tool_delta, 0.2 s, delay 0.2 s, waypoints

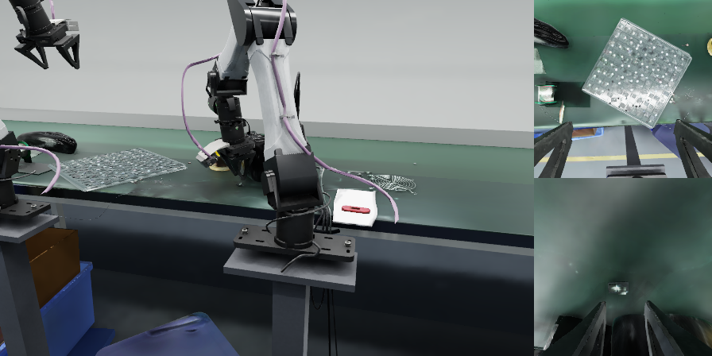R -71 304 948, 12 99 12, -51 -4 86, 33. L -524 37 1013, 13 89 44, 97 -2 -26, 90. Camera 337, 0 32 95, 100 0 0

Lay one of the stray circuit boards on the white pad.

R502499505500500493499
